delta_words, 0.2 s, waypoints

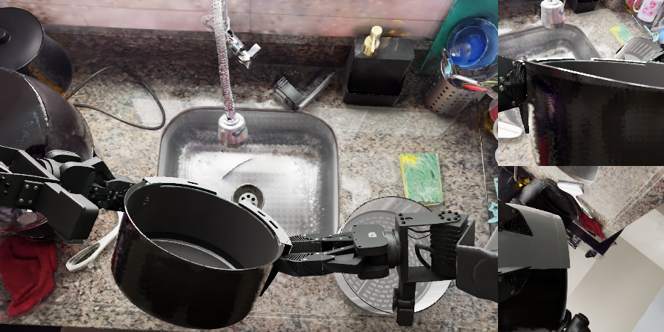R 51 773 105, -99 15 -4, -10 -79 -60, 37. L -170 745 195, 58 81 8, -42 38 -82, 0. Camera 999, 0 95 31, 100 0 0

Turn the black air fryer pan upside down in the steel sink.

R left 5 up 17 near 8 tipnear 6 cw 3 tipleft 7 close 7 L right 12 up 11 near 10 tipnear 2 cw 2 tipright 1
